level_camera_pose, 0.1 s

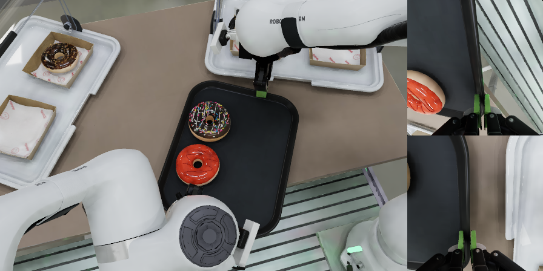R 140 752 497, 5 98 -21, 28 19 94, 10. L -41 751 193, -13 94 31, -29 26 -92, 10. Camera 812, 0 89 45, 100 0 0
R535688374505598479528519594010 L490688298487594531471526408010

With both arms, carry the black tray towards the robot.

R538683369504598478533519592000 L489682295489594531466525410000
